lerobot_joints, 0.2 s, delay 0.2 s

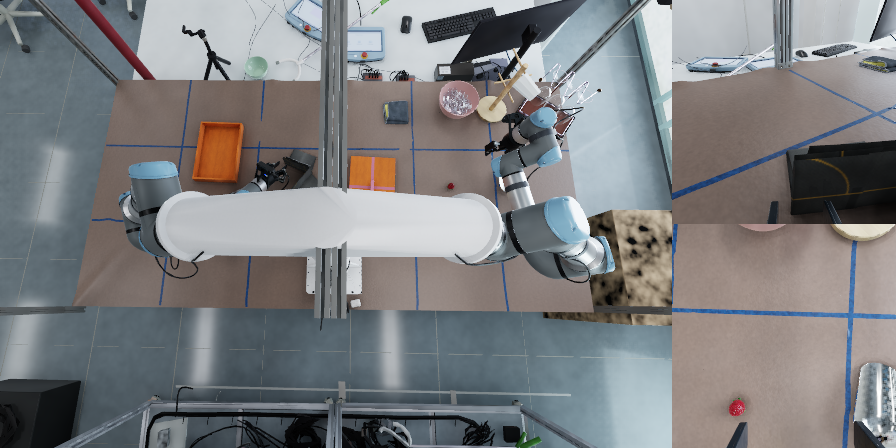R joints 84 -95 106 -90 139 8, 465 -706 227, 2 9 -100, 5 -99 -9, 87. L joints -20 -100 -84 -173 -61 -39, 479 264 52, 74 -43 -51, -51 -86 -1, 40. Camera -175 -30 1576, 23 1 -97, 1 -100 -1
{"right_j1.pos": 84.3, "right_j2.pos": -95.1, "right_j3.pos": 106.1, "right_j4.pos": -90.2, "right_j5.pos": 138.5, "right_j6.pos": 8.2, "right_grip.pos": 100, "left_j1.pos": -20.4, "left_j2.pos": -100.4, "left_j3.pos": -83.9, "left_j4.pos": -172.8, "left_j5.pos": -61.0, "left_j6.pos": -39.3, "left_grip.pos": 45}

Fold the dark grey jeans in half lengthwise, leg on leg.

{"right_j1.pos": 84.3, "right_j2.pos": -95.1, "right_j3.pos": 106.1, "right_j4.pos": -90.2, "right_j5.pos": 138.5, "right_j6.pos": 8.2, "right_grip.pos": 100, "left_j1.pos": -21.0, "left_j2.pos": -101.3, "left_j3.pos": -83.0, "left_j4.pos": -173.0, "left_j5.pos": -61.5, "left_j6.pos": -39.3, "left_grip.pos": 45}
